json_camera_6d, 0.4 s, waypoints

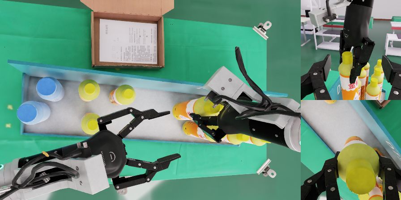R 118 19 604, -40 -10 91, 66 -73 21, 48. L 38 62 463, 94 -24 25, 24 97 4, 75. Camera 889, 26 -3 -96
{"right": {"position": [0.118, 0.019, 0.604], "rotation": [-0.642, -0.682, -0.351, 0.657, -0.725, 0.207], "gripper": 0.048}, "left": {"position": [0.038, 0.062, 0.463], "rotation": [0.257, -0.022, -0.966, 0.235, 0.971, 0.040], "gripper": 0.075}}

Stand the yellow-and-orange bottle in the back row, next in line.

{"right": {"position": [0.122, 0.008, 0.699], "rotation": [-0.566, -0.758, -0.324, 0.733, -0.642, 0.222], "gripper": 0.032}, "left": {"position": [0.036, 0.064, 0.466], "rotation": [0.264, -0.027, -0.964, 0.236, 0.971, 0.037], "gripper": 0.076}}
